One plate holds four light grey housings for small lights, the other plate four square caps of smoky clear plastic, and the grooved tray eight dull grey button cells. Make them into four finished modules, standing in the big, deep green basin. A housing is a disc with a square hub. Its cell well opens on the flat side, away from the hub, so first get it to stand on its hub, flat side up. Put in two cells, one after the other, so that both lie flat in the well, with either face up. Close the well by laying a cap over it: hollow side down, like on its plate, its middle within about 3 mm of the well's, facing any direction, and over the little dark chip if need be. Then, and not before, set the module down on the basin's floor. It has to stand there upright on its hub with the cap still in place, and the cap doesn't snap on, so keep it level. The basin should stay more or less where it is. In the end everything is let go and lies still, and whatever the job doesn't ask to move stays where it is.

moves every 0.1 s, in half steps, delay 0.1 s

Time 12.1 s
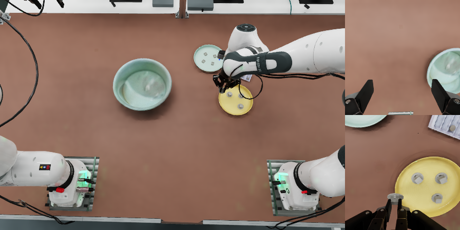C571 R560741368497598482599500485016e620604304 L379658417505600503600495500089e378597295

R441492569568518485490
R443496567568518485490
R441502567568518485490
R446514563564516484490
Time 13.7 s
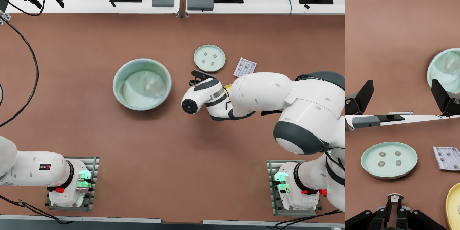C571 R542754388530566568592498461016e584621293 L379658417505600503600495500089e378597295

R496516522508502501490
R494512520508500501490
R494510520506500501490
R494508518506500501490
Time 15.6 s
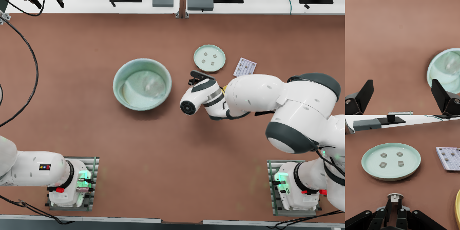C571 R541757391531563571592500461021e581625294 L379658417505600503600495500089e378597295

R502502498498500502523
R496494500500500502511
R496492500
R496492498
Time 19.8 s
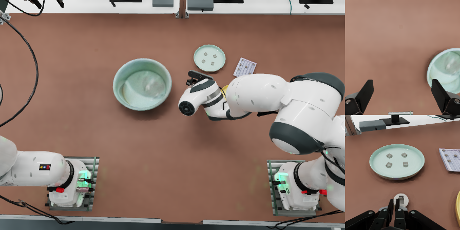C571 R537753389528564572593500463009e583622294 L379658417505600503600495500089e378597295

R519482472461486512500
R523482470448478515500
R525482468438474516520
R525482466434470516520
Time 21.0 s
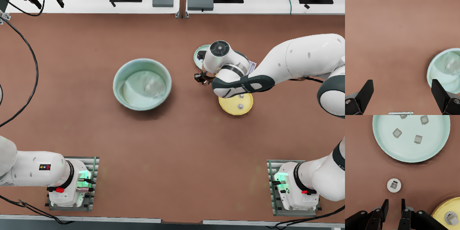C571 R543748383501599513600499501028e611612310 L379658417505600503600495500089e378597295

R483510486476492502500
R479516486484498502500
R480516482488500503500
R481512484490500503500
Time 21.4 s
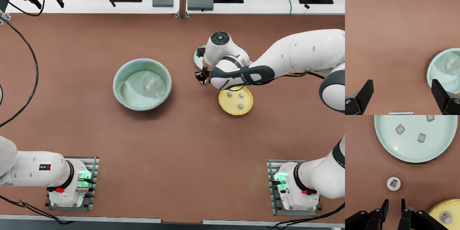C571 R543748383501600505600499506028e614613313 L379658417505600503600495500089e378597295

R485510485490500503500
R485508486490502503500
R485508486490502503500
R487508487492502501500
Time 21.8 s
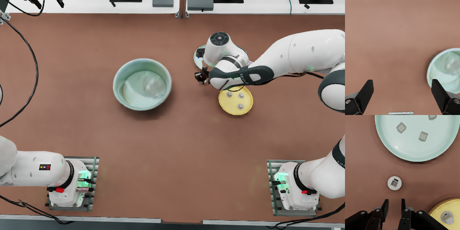C571 R542748382501600504600499507028e613614313 L379658417505600503600495500089e378597295

R487508487492502501500
R487508487492502501500
R487508487492502501500
R487508487492502501500
R487508487492502501500
R487506489492500501500
R491506493494500501500
R494504499
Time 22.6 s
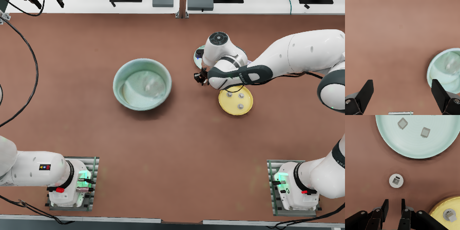C571 R541749381501600501600499506028e613614314 L379658417505600503600495500089e378597295

hold
hold
hold
hold
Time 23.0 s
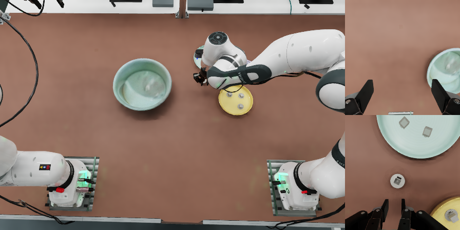C571 R541749381500600501600500506028e613615314 L379658417505600503600495500089e378597295

hold
hold
hold
R522496506500486500500
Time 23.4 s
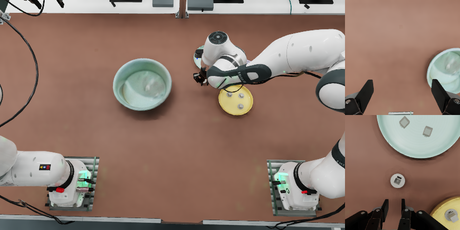C571 R541749381500600500600500506028e613615315 L379658417505600503600495500089e378597295

R541492512500470500500
R588492525500452500500
R627494533500438500500
R669494539502428500500
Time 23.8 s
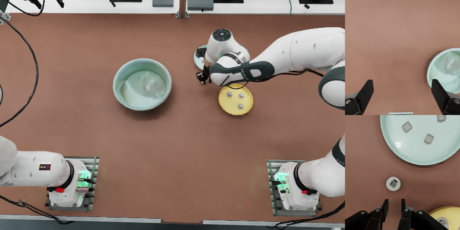C571 R546749384500600499597501522028e617615316 L379658417505600503600495500089e378597295

R691490541504420500500
R695486539506416501500
R690484535506412499500
R662486524508416497500
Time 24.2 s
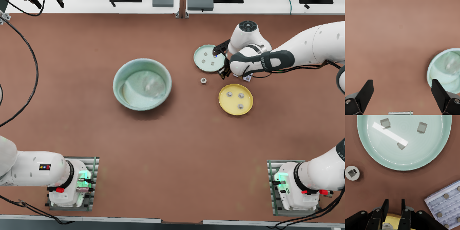C571 R573750394498600497581503559028e629613318 L379658417505600503600495500089e378597295

R639490520508418497500
R596502507508428497500
R564514500508436497500
R533524493508458497500
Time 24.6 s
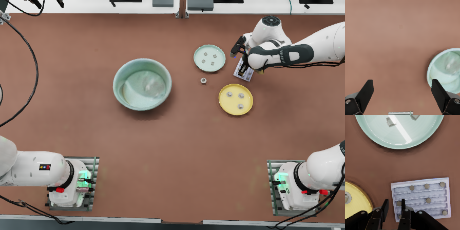C571 R594750399498600497552504586028e638611318 L379658417505600503600495500089e378597295

R513532489506476497500
R501534490506488497500
R501534492504492496500
R502530496506496497500
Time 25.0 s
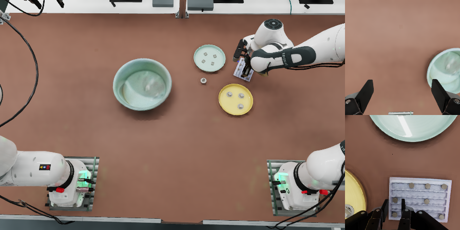C571 R596753398498600497540503591028e640612319 L379658417505600503600495500089e378597295

R504526498506496497500
R504522500506498497500
R506518501506498497500
R506514501506498497500
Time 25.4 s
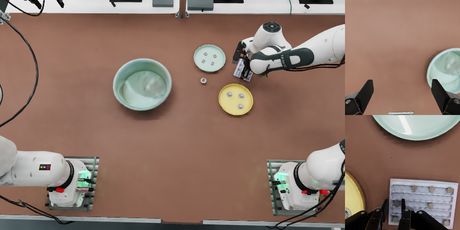C571 R596757398498600497539504592028e640614320 L379658417505600503600495500089e378597295

R506512503507498495500
R506510503507498495500
R506510503507498495500
R506510503507498495500
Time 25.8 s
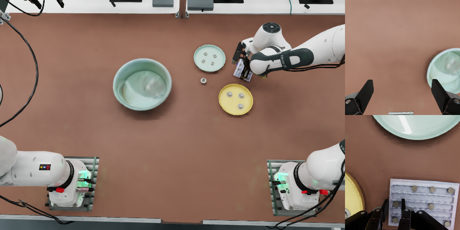C571 R596757398498600497539503592028e640614321 L379658417505600503600495500089e378597295

R506510503507500495500
R504510498504500496500
R504508498
R504508498
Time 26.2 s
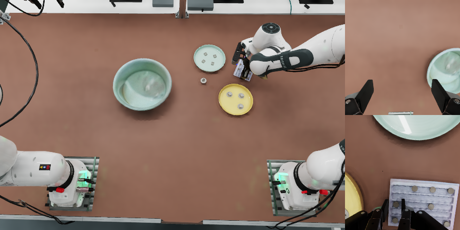C571 R596757398499600498538502593028e640614321 L379658417505600503600495500089e378597295

R504508498
R502502500
R500496500
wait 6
R504498498
R506496497
R506496497
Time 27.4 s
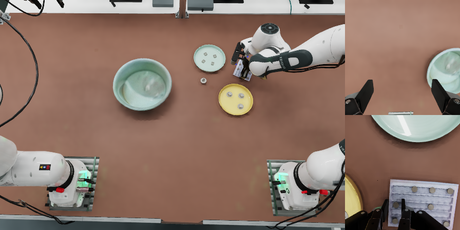C571 R595757398499600499538501592028e640614321 L379658417505600503600495500089e378597295

R506496497
R506496497
R506496497
R506496497
R504498496
R502498496
R500498496
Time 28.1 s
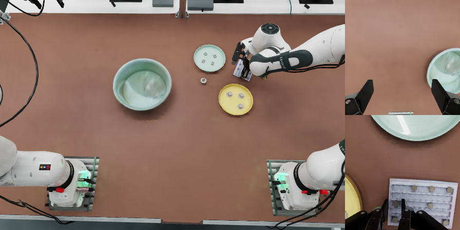C571 R596757398500600500538501592028e639614320 L379658417505600503600495500089e378597295

R500498496
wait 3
R500498498500500500472
R500498500500500500472
R500498500500500500473
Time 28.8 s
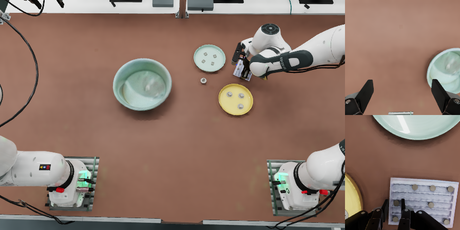C571 R596757398500600500538500592020e639614320 L379658417505600503600495500089e378597295

R500498500500500500488
R498500500500500500490
R498500500500500500490
R498500500500500500490
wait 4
R498482500
R498464500
R460456494
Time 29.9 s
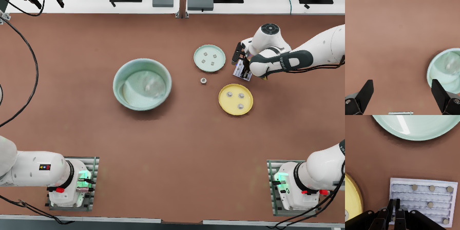C571 R596756398500600500538500592010e639613320 L379658417505600503600495500089e378597295

R423454484
R376466472
R345480467
R328490471494502501490
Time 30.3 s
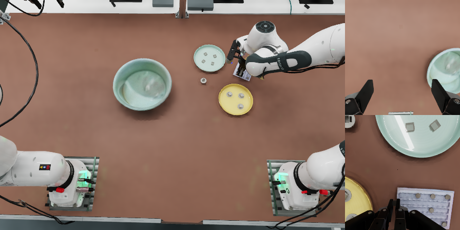C571 R586750397500600503538498593010e635611317 L379658417505600503600495500089e378597295

R325498477494502501490
R335506486494502501490
R344516493492502503490
R367524499492502503490
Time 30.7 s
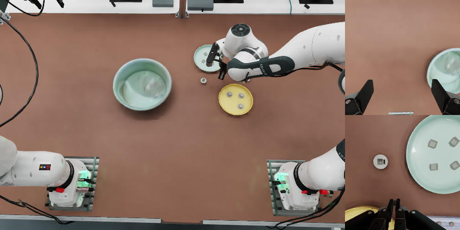C571 R560747391501600503538497593010e626612317 L379658417505600503600495500089e378597295

R387528505492502501490
R419536510494502501490
R443542512494502499490
R468544515
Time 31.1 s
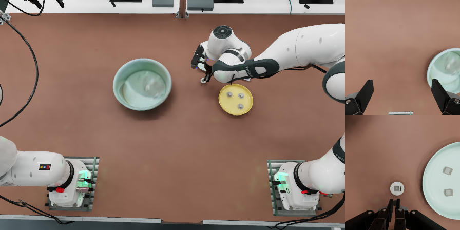C571 R544748388500600502538498592010e619617319 L379658417505600503600495500089e378597295

R484544517
R492538517
R492534515
R493528513
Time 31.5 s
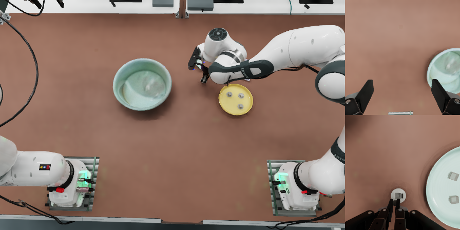C571 R542752389500600502538499592010e617620321 L379658417505600503600495500089e378597295

R491524511
R489522511
R489520513
R489520513
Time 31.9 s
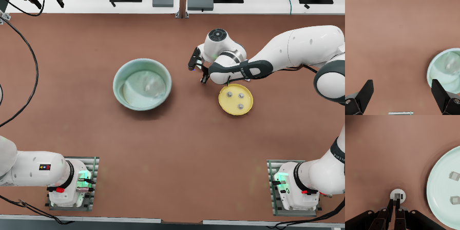C571 R543753389500600501538499592010e617621322 L379658417505600503600495500089e378597295

R491520513
R491522513
R491522511
R489522511
R489520511
R489520513
R489520513
R491520513
R491520513
R489520513
R489518513
R489518513
R489518511
R489520511
R491520511
R491520511
R491520511
R491518511
R489518511
R491518511
R491514509
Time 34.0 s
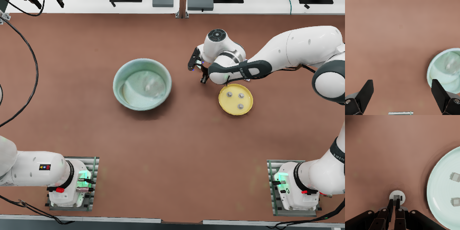C571 R542754389500600501539499592010e616622323 L379658417505600503600495500089e378597295

R493512509
R493510507
R495510506
R496508504
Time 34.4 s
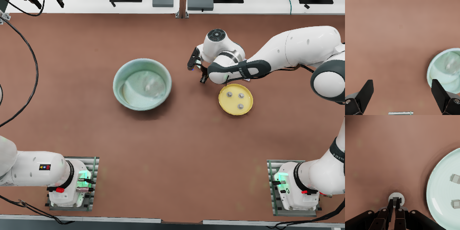C571 R542755390500600501539499592010e616623323 L379658417505600503600495500089e378597295

R498506504
R498506504
R498506504
R498506504
R498506502
R498506502
R498504502
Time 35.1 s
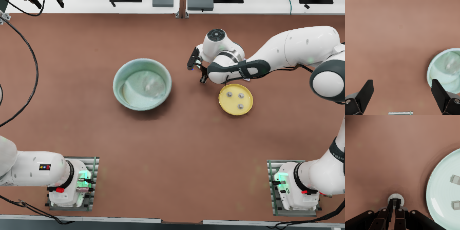C571 R541756390500600501539500592010e616624324 L379658417505600503600495500089e378597295

hold
hold
hold
hold
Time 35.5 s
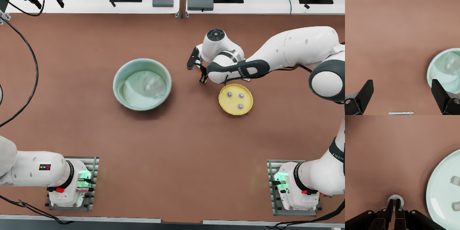C571 R541756391500600500539500592010e616624324 L379658417505600503600495500089e378597295

R500500498
R498502496
R498502496
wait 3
R500500498500500502518
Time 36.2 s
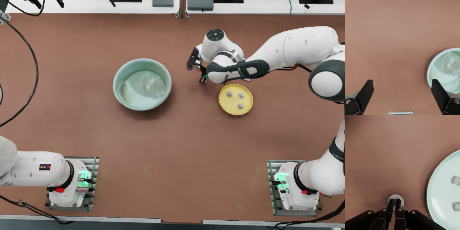C571 R541756390500600500539500592010e615624324 L379658417505600503600495500089e378597295

R500500498500500502518
R500500498500500502518
R500500498500500502510
hold
